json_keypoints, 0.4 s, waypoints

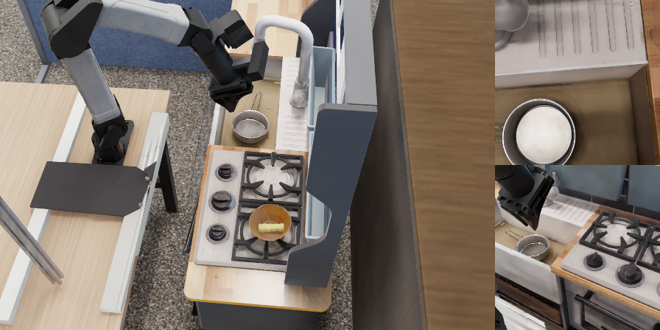R 268 130 51, 46 1 -89, -7 -100 -5, 23. Camera 386 -743 1009, -5 59 -81, 100 9 0
{"arm": {"points": [212.3, 128.3, 157.3, 269.3, 151.1, 52.0, 266.3, 108.4, 49.8]}}

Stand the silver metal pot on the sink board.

{"arm": {"points": [211.8, 128.8, 161.4, 269.5, 151.7, 56.5, 266.6, 109.5, 54.3]}}
